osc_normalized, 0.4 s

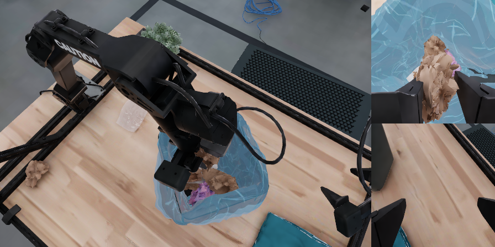R 153 -271 194, 31 60 -74, 89 -45 0, 79. L 17 -12 244, 3 -45 -89, -99 -11 2, 26. Camera -110 -60 710, 33 25 -91, 57 -82 -1

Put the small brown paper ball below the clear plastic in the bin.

[0.000, 0.000, 0.000, 0.000, 0.000, 0.000, -0.99, 0.007, -0.112, -0.122, -0.015, -0.015, -0.060, 0.42]
